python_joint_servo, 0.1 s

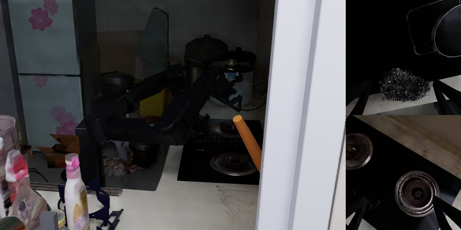R joints -100 27 65 -80 -84 -24 89, 671 -98 260, 45 32 -83, 51 -86 -5, 99. L joints 104 -38 -101 120 114 61 -72, 483 152 27, 0 -1 -100, -31 -95 1, 93. Torso joints 180. Base. Camera 531 -1694 793, -7 94 -34, 100 7 0
right.servo_j([-1.750, 0.469, 1.129, -1.404, -1.457, -0.412, 1.551])
right.gripper.move(0.099)
left.servo_j([1.817, -0.669, -1.767, 2.101, 1.992, 1.071, -1.265])
left.gripper.move(0.093)
torso.move(0.180)
base.move(0.000, 0.000, 0.000)

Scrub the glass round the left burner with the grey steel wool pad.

left.servo_j([1.804, -0.669, -1.772, 2.101, 1.989, 1.071, -1.257])
